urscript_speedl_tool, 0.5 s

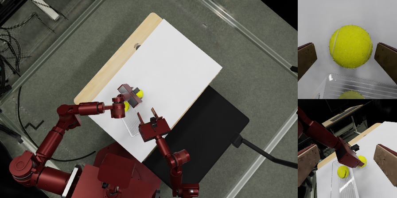R -14 1275 70, -42 31 85, 88 36 31, 74. L -78 1475 197, 27 94 23, 65 0 -76, 74. Camera 1535, 0 99 11, 100 0 0

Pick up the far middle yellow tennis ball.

speedl(in_tool([0.000, 0.000, 0.000, 0.00, 0.00, 0.00]), a=5) # right
rq_move(0) # right
speedl(in_tool([0.000, -0.001, 0.020, 0.00, 0.00, 0.00]), a=5) # left
rq_move(0) # left
